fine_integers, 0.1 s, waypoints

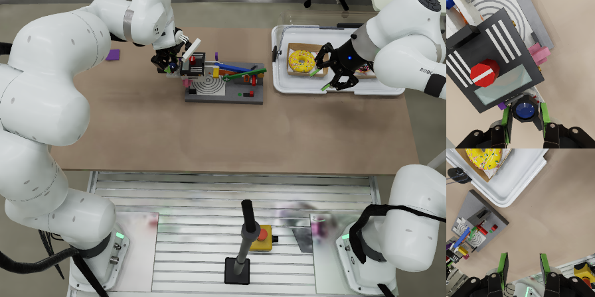R 405 -243 200, 6 42 -91, -72 -61 -33, 48. L 532 215 102, 0 -3 -100, -89 46 -1, 42. Camera -208 25 1051, 42 1 -91, 2 -100 0
40484,-24342,20012,-24941,10788,1647,4753,53195,21547,10165,16193,-26729,360,4178

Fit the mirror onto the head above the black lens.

40462,-24385,19991,-24982,10794,1614,4796,53206,21549,10804,16147,-26751,412,7106
